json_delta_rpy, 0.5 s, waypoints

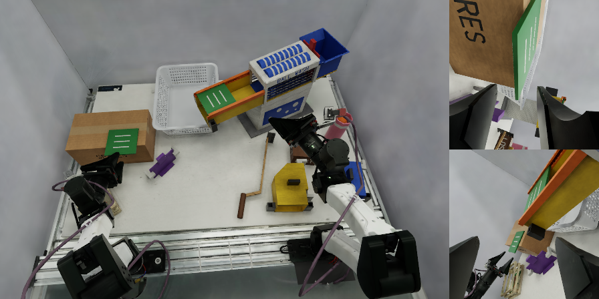R 324 -175 283, 85 50 17, 38 -35 -85, 83. L 312 355 138, 97 0 -25, 25 1 97, 44. Camera -141 10 932, 51 -3 -86, -7 -100 -1

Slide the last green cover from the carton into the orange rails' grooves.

{"right": {"position": {"x": 0.1, "y": 0.0, "z": -0.4}, "rotation": {"roll": -0.2, "pitch": -0.1, "yaw": -0.1}, "grip": 1.00}, "left": {"position": {"x": 14.4, "y": -0.6, "z": -1.5}, "rotation": {"roll": 0.2, "pitch": -3.4, "yaw": -0.3}}}
